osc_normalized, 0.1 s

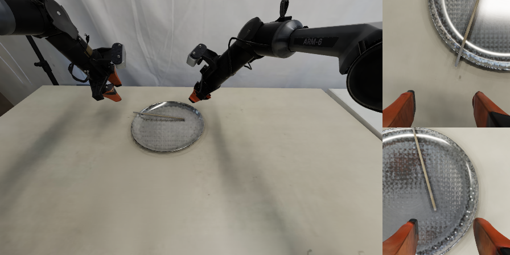R 498 -25 121, 27 55 -79, 93 -37 5, 54. L 497 231 127, 34 -19 -92, -93 -18 -31, 51. Camera 67 -8 392, 71 0 -71, 1 -100 1

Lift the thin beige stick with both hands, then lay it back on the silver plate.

[0.009, 0.047, -0.070, 0.013, -0.004, 0.065, -0.06, 0.024, -0.030, -0.066, -0.018, 0.014, -0.073, -0.01]
